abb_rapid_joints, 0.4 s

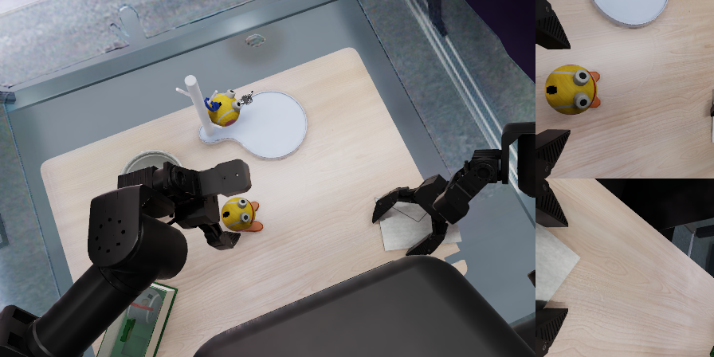R joints 3 -70 52 -81 -1 -40 46, 132 -276 5, -25 63 -74, 93 36 0, 93. L joints -29 35 -60 -121 -32 55 -81, 299 22 112, -7 -31 -95, -97 23 0, 91. Camera 146 8 904, 23 -10 -97, -38 -92 0
T_ROB_R: MoveAbsJ [3.1,-70.3,51.9,-80.5,-1.1,-40.2,45.7], vmax, fine, tool0;
T_ROB_R: g_MoveTo 93.0;
T_ROB_L: MoveAbsJ [-28.6,34.9,-60.3,-120.6,-32.3,55.0,-81.4], vmax, fine, tool0;
T_ROB_L: g_MoveTo 91.5;

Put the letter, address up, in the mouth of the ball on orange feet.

T_ROB_R: MoveAbsJ [3.0,-70.2,51.7,-80.1,-1.1,-40.4,46.0], vmax, fine, tool0;
T_ROB_R: g_MoveTo 92.2;
T_ROB_L: MoveAbsJ [-27.8,34.6,-60.5,-119.8,-32.5,54.7,-79.8], vmax, fine, tool0;
T_ROB_L: g_MoveTo 91.8;
